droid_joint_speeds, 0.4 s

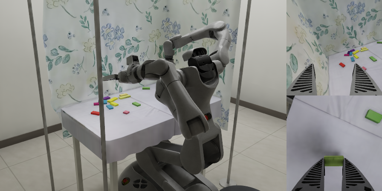R joints 79 -52 -149 -121 34 -20 66, 429 -241 74, 2 2 -100, 92 39 3, 57. L joints 134 15 -151 -164 -127 60 -18, 266 317 309, 93 -4 -37, -15 -95 -26, 119. Camera -963 1163 765, 72 -61 -34, -65 -76 0

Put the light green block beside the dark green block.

[-0.56, 0.82, 0.71, 0.52, 0.77, -0.76, -0.25, 0.67, 0.00, 0.00, 0.00, 0.00, 0.00, 0.00, 0.00, 0.01]
